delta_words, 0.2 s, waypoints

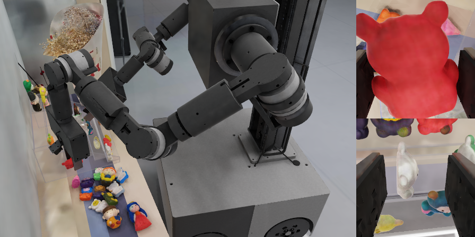R -308 681 900, -70 70 -15, -28 -6 96, 31. L -302 683 678, -6 100 6, -62 -8 78, 41. Base. Head 0 55. Camera 829, 0 62 79, 100 0 0

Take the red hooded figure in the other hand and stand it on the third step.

R right 13 down 4 near 13 tipnear 5 ccw 1 tipright 4 open 1 L right 0 close 4 B500500500
